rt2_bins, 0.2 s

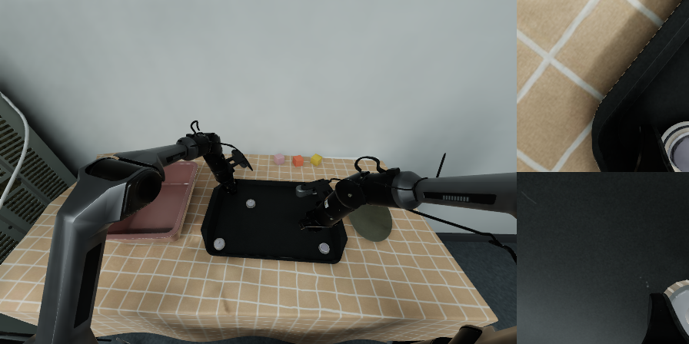R 291 -155 50, 23 11 -97, 35 -94 -2, 29. L 467 107 17, 12 -20 -97, -84 -54 1, 38. Camera -2 13 534, 73 -1 -68, -1 -100 0

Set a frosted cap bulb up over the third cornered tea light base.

0 119 124 132 125 138 119 196 128 128 141 128 127 129 145
